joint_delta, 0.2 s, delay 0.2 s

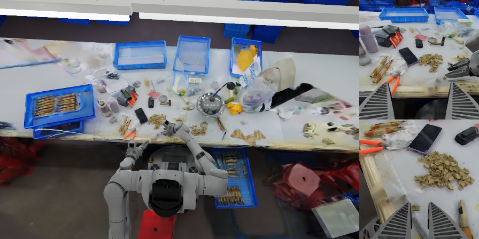R joints -60 -2 -40 -67 -13 -45 37, 539 106 51, 27 47 -84, 87 -50 0, 35. L joints 136 -1 -9 -155 -4 54 -7, 366 261 229, 76 -2 -64, 0 -100 3, 118. Camera -146 -40 1609, 46 1 -89, 5 -100 2

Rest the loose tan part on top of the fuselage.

R506505479498529488472502
